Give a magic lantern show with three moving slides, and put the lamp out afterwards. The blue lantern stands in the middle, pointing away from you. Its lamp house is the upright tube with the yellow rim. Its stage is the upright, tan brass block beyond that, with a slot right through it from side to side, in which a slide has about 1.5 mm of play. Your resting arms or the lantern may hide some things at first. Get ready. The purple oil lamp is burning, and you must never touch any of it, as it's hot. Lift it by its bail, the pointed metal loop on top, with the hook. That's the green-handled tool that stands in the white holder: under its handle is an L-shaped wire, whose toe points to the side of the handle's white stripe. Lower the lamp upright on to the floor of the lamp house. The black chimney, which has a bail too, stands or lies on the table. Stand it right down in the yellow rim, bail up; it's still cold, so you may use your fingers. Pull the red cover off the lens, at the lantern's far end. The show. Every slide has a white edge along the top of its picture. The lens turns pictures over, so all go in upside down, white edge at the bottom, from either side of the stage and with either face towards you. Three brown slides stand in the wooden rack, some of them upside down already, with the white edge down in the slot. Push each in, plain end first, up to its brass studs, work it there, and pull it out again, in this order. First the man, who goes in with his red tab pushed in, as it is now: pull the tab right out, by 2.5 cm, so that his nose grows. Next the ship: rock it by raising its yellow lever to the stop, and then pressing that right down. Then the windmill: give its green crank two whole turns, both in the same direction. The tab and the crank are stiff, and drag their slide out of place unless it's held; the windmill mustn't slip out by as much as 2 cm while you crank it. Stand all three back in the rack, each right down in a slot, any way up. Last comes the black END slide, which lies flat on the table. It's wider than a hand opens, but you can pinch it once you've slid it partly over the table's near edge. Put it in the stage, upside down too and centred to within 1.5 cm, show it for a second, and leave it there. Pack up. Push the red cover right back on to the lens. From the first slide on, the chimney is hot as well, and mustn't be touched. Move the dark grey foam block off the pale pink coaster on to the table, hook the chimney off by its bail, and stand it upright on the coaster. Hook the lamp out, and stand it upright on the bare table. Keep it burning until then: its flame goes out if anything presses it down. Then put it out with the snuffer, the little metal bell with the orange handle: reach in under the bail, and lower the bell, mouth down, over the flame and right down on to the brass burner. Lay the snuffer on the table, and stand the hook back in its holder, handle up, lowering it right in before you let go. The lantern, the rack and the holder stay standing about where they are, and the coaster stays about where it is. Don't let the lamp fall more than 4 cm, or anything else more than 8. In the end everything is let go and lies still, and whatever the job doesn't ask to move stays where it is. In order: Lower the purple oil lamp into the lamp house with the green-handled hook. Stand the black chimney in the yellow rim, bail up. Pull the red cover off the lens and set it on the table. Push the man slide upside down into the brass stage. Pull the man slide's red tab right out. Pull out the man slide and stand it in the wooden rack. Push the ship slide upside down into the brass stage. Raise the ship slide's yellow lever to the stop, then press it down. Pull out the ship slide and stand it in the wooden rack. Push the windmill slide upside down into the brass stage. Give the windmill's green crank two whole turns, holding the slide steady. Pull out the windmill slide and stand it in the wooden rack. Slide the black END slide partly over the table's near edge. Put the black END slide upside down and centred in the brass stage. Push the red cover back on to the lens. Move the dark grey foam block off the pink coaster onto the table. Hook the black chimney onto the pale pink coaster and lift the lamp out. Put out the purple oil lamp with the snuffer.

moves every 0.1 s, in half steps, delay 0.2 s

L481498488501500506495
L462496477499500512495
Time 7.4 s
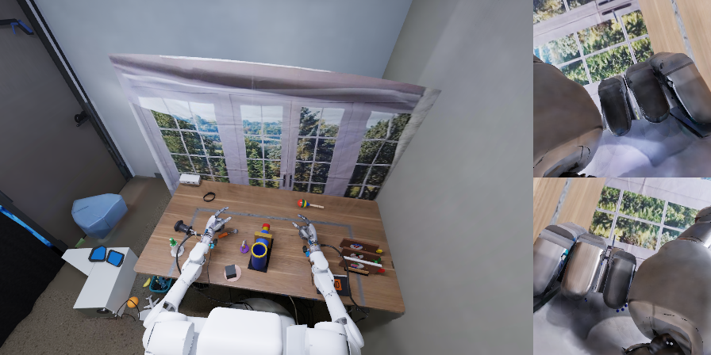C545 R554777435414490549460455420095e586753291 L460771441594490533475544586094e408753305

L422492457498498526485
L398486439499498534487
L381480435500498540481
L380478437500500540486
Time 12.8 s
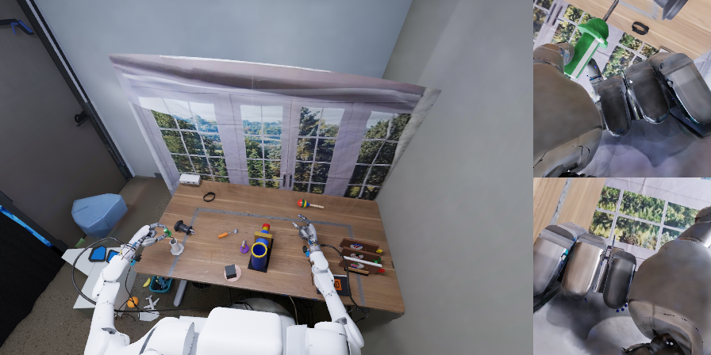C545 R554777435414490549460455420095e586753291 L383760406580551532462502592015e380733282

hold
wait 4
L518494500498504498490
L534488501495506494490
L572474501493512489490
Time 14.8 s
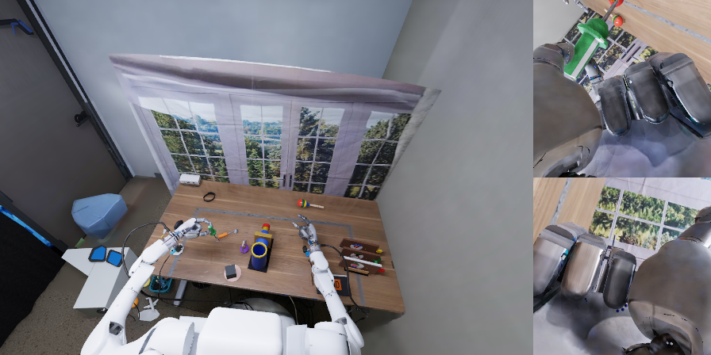C545 R554777435414490549460455420095e586753291 L446745401593536492501519598015e379731284

L626516498507534507490
L619532509509536511490
L612542520511536513490
L593548530509532515490
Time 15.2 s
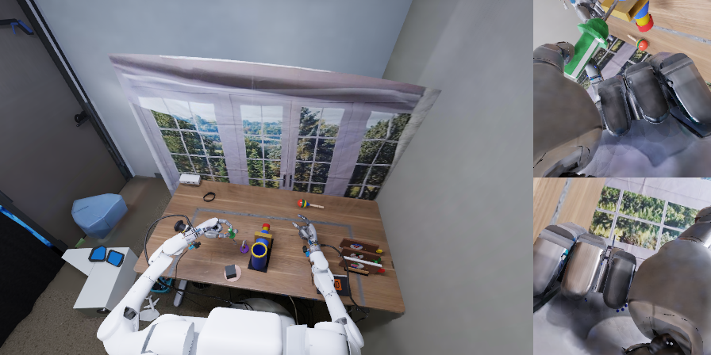C545 R554777435414490549460455420095e586753291 L470749399587541473521517596015e384735297

L577548533509528515490
L551534529507518509490
L534518521505512506490
L513506513502506504490
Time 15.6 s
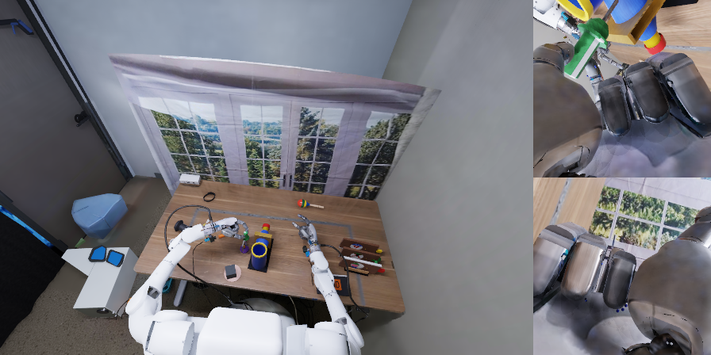C545 R554777435414490549460455420095e586753291 L486760403575552459539515591015e395740315

L505498506
hold
hold
hold
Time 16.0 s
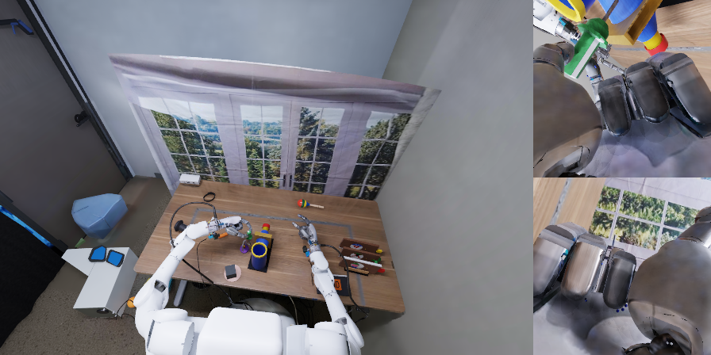C545 R554777435414490549460455420095e586753291 L489762405572554457543515589015e400740321

L491508509502500498490
L483516516504500496490
L484528518
L491532513502500498490
L489522509
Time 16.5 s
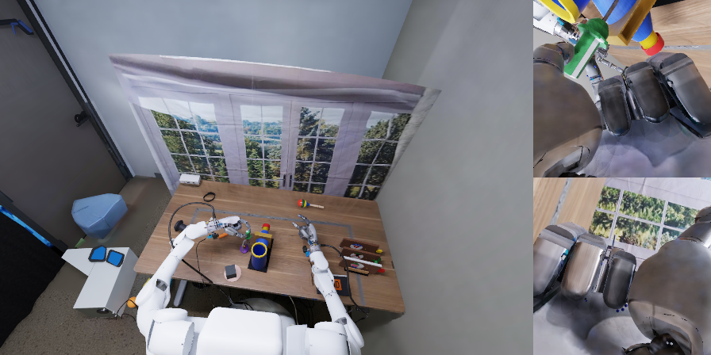C545 R554777435414490549460455420095e586753291 L487764407573553457543513589015e401740322

L485508509
L481500512
L481496512
L485496511
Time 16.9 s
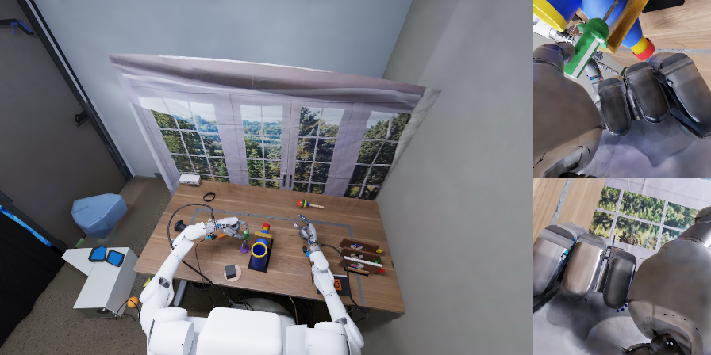C545 R554777435414490549460455420095e586753291 L484768408573553457543512589015e404741324

L487496509
L495494507
L498494504
L500486502
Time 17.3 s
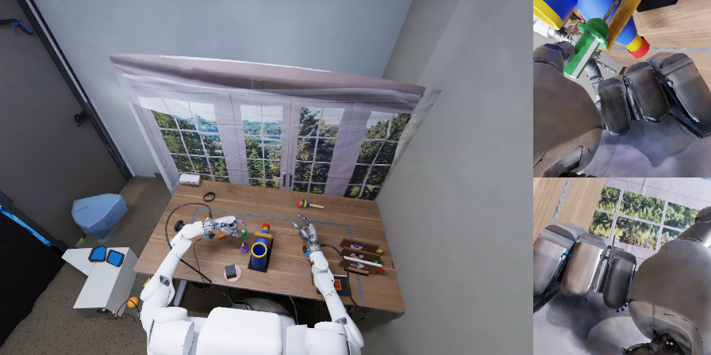C545 R554777435414490549460455420095e586753291 L481768410573553457543512589015e404740326

L500478500
L498470500
L498468500
L498454500
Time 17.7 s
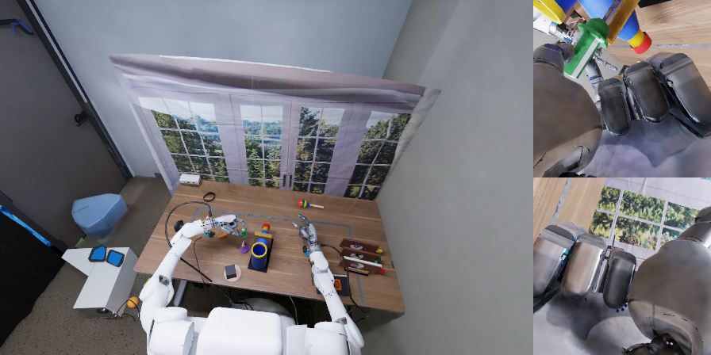C545 R554777435414490549460455420095e586753291 L482765410573553457543512589015e403739326

L498444500
L498462500
L498486500
hold
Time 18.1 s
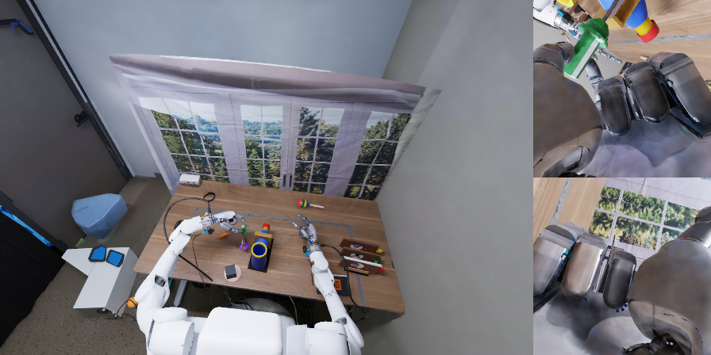C545 R554777435414490549460455420095e586753291 L482756410573553457543512589015e400738324

hold
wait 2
L491462489
L484424479
L483396473504498502490
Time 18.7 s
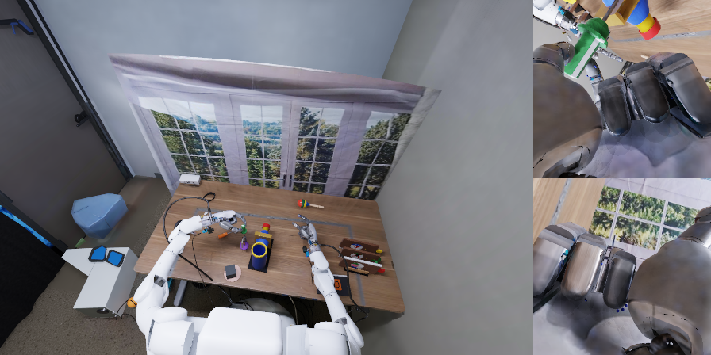C545 R554777435414490549460455420095e586753291 L481755410573553457543512589015e398737324

L487394473
L498392474504498502490
L506392477504496502490
L530398475502496502490
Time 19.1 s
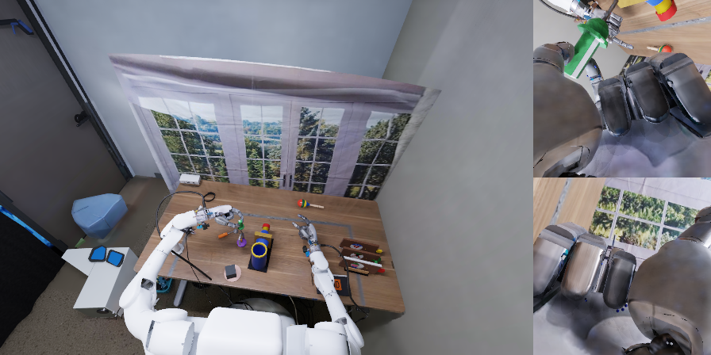C545 R554777435414490549460455420095e586753291 L479736405574553458542512590015e390731319

L550408473502494502490
L565442466
L565470462502498500490
L559490466500498498490
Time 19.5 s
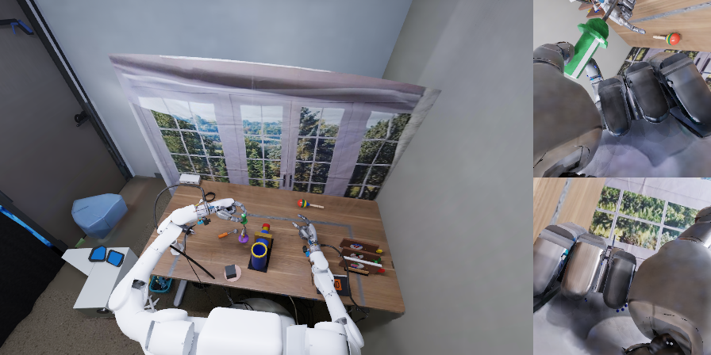C545 R554777435414490549460455420095e586753291 L485718401575554462538512592015e385726317

L540498476
L530504479e497498494
L528508481500498500490e495498492
L526510479
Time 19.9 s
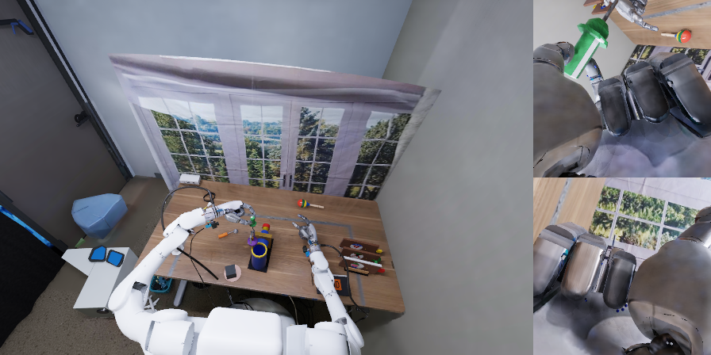C545 R554777435414490549460455420095e586753291 L495715395576553463537512592015e385726316

L522510482
L517508486
L515506489500498500490
L513504491
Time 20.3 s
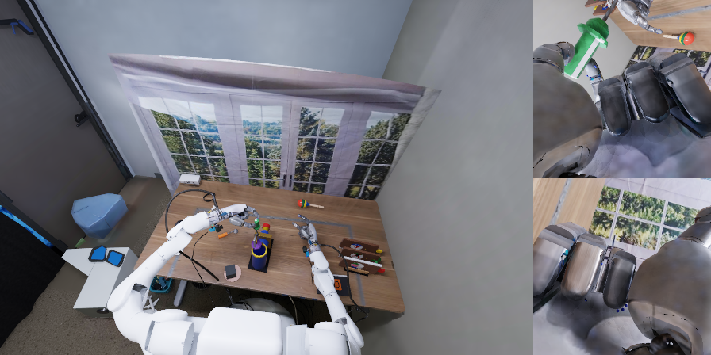C545 R554777435414490549460455420095e586753291 L500717392576553463536512592015e384726316

L513504491
L513504491
L511502493
L508500495
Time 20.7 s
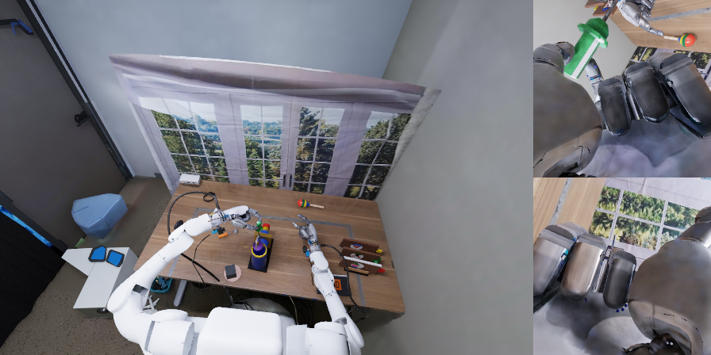C545 R554777435414490549460455420095e586753291 L502717390576554464535512593015e384727315

hold
hold
hold
hold
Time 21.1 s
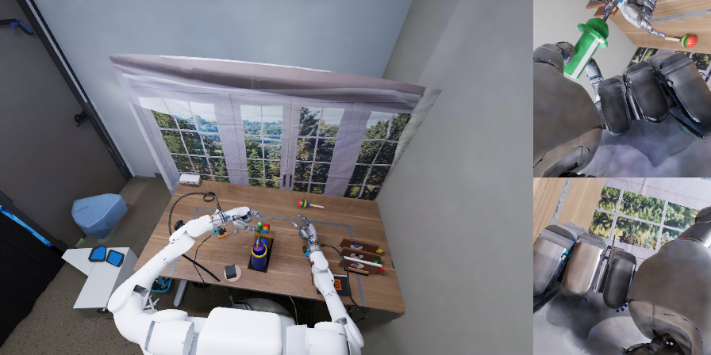C545 R554777435414490549460455420095e586753291 L503718389576553464535512593015e385727315

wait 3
L500512500
L500526500
L500546500
L498556500
L498562498
L498562498
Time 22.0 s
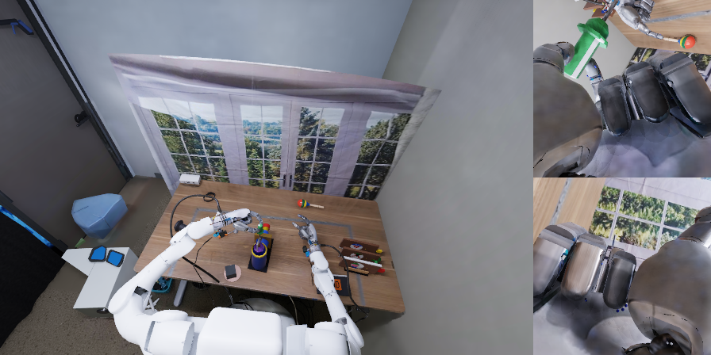C545 R554777435414490549460455420095e586753291 L503723390576554464535511593015e385729314

L498562498
L498562500
L498562500
L498562500
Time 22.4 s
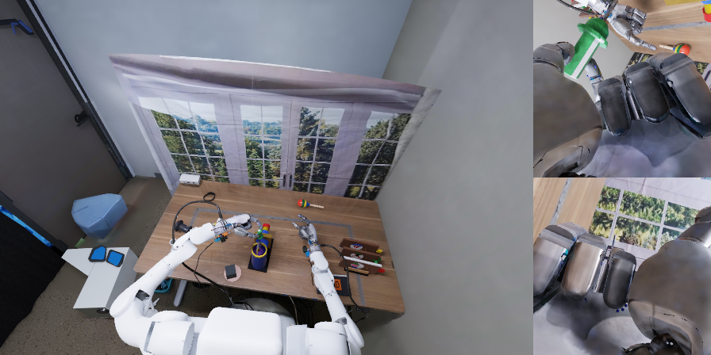C545 R554777435414490549460455420095e586753291 L503734390576554464535511593015e386732311

L500562498
L500562498
L500550498
L498540500
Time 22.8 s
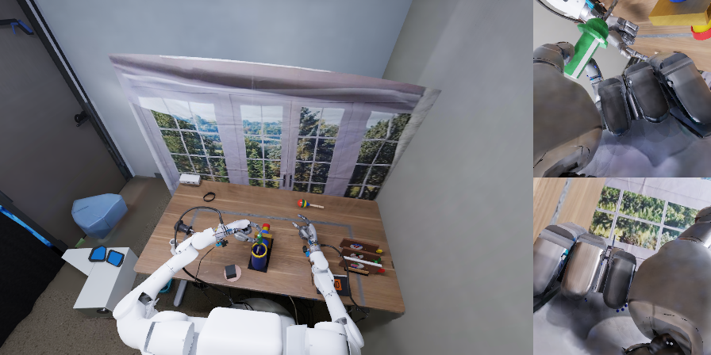C545 R554777435414490549460455420095e586753291 L503746390576554464535511593015e388736309

L498530500
L498526498
L500520498
L500516498
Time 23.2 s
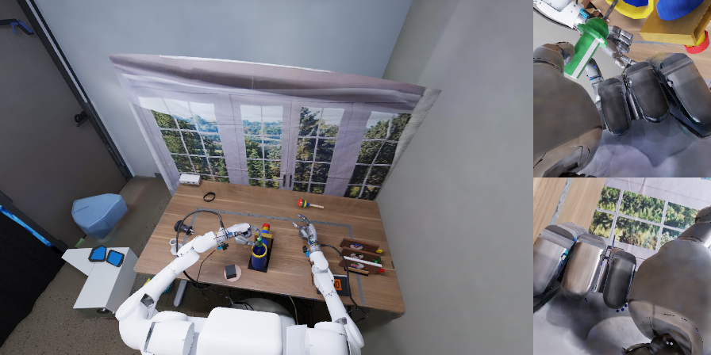C545 R554777435414490549460455420095e586753291 L502753390576554464535512593015e389738308

L504512498
L506506497
L512504495
L514502495
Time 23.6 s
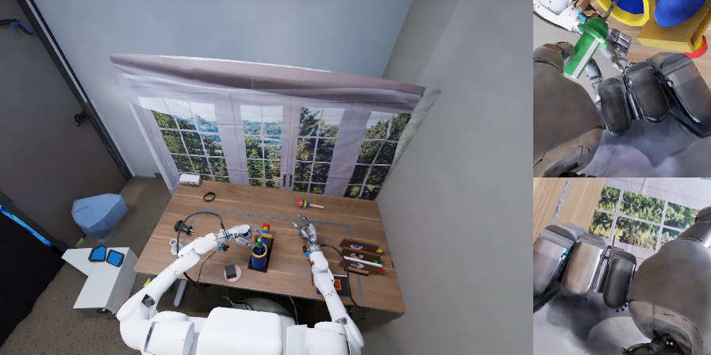C545 R554777435414490549460455420095e586753291 L503755390576554464535512593015e390739308

L515500493
L514500495
L514500495
L516500495
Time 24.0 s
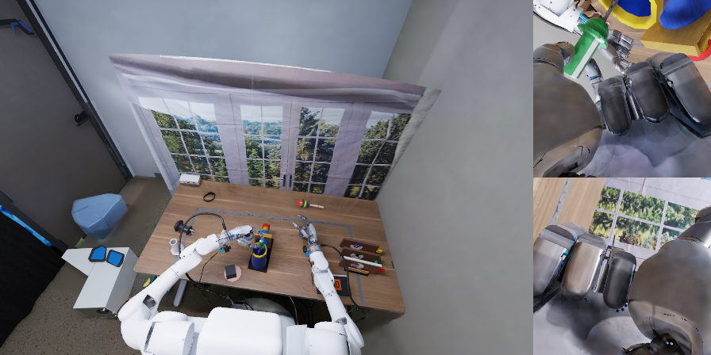C545 R554777435414490549460455420095e586753291 L505756389576553464535512593015e391740308

L512498495
L506498497
hold
hold
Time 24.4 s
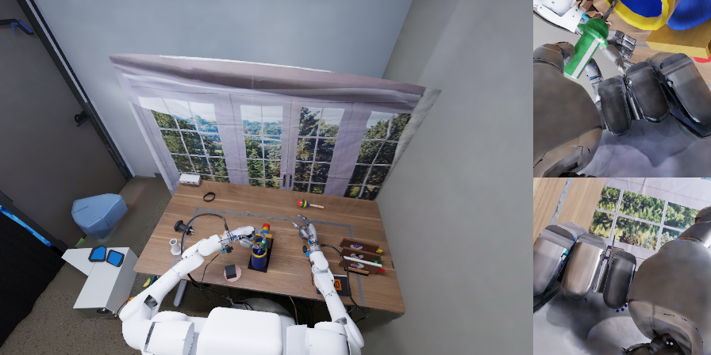C545 R554777435414490549460455420095e586753291 L508756388576553464535512593015e391740308

hold
L498482500
L498462500
L498440500
L498430502
L492430503502498500490
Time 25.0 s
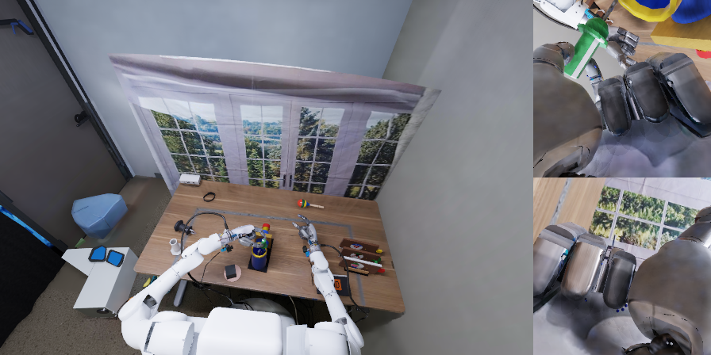C545 R554777435414490549460455420095e586753291 L508751388577553464535512593015e391739308

L484436505
L453466512504488500490
L423490519504480500490
L393514520502472500490
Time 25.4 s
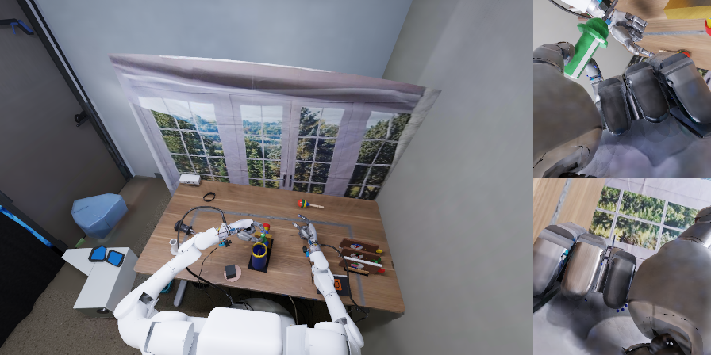C545 R554777435414490549460455420095e586753291 L506739389578553466533511594015e387735308

L375520520502466500490
L369528516500466500490
L369532512498466500490
L367534512498466500490
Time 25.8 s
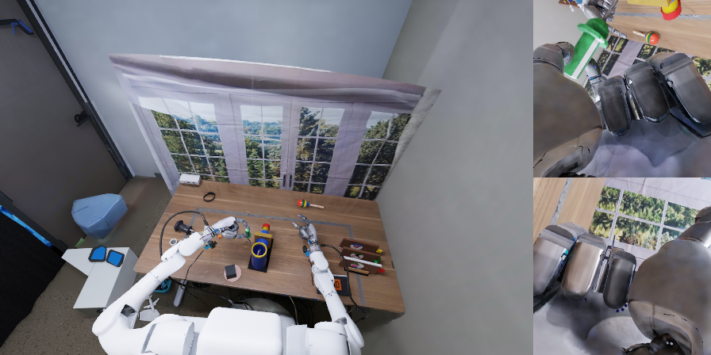C545 R554777435414490549460455420095e586753291 L485738394584552484514508599015e379729295

L366534510498466498490
L365534513498468498490
L365534513498468500490
L367532514498468500490
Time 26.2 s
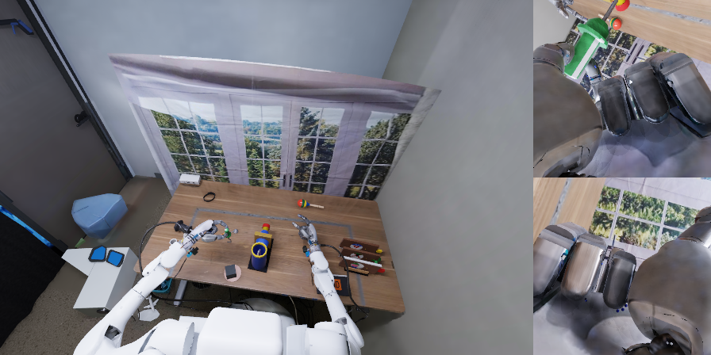C545 R554777435414490549460455420095e586753291 L460744397586551503491508599015e376726278

L367530512498468498490
L367532514496470498490
L367532516496470500490
L369530518498472500490
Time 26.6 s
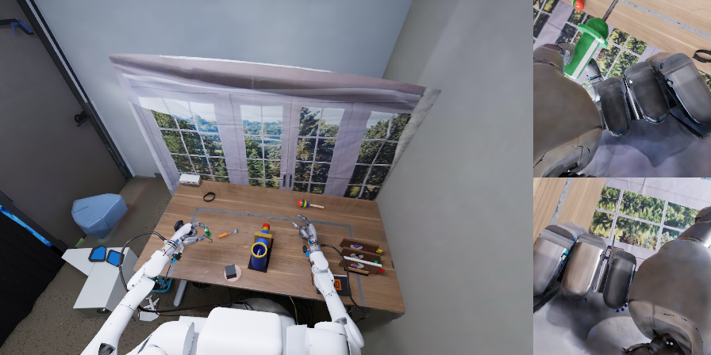C545 R554777435414490549460455420095e586753291 L434750400583551521471509595015e378728266

L369528520498472500490
L369528522498472502490
L370524524498474502490
L380520523498476500490e497500512
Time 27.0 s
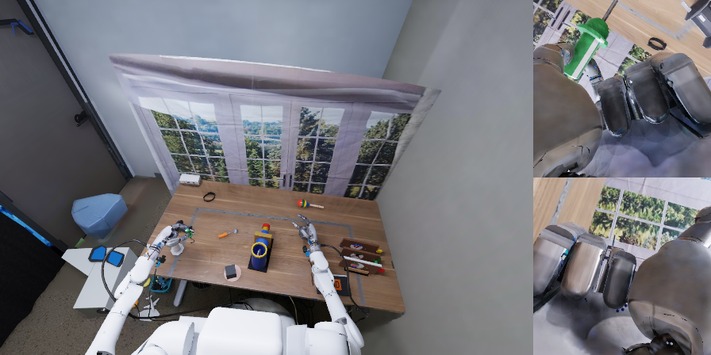C545 R554777435414490549460455420095e586753291 L409756404578552536453511587015e380730262

L392518522498478500490
L425512517498486502490
L451504513500492500490
L479498508
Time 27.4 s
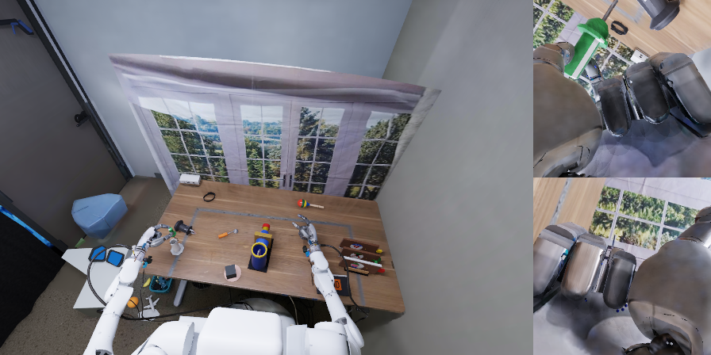C545 R554777435414490549460455420095e586753291 L387761408571553546439512579015e380730264

L494498503
hold
hold
L502504502
